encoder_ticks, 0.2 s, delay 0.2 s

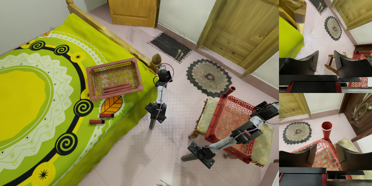R joints -13 121 90 11 0 0, 599 -386 168, 92 -21 -33, -22 -98 0, 71. L joints 35 51 34 -14 16 -28, 274 367 173, 83 26 -49, 51 -68 52, 57. Camera -429 23 1220, 34 35 -87, 72 -70 0
1902,3419,3072,2177,2046,2049,71,2449,2626,2436,1894,2225,1732,57

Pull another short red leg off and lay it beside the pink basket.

1902,3419,3072,2177,2046,2049,72,2190,2861,2419,2385,2065,1744,72
